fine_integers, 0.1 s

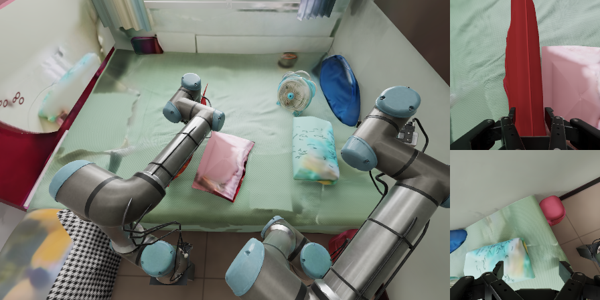R 299 -431 513, 15 -31 -94, -89 38 -27, 88. L 586 216 317, 11 13 -99, -22 -97 -15, 51. Camera -96 39 1116, 56 1 -83, 1 -100 0
29933,-43116,51284,16456,-25718,5450,8760,58555,21578,31729,-29809,3380,-1446,5107

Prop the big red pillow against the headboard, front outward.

29935,-43118,51287,16457,-25719,5452,8760,60183,27087,34055,-31473,3313,-1368,1098
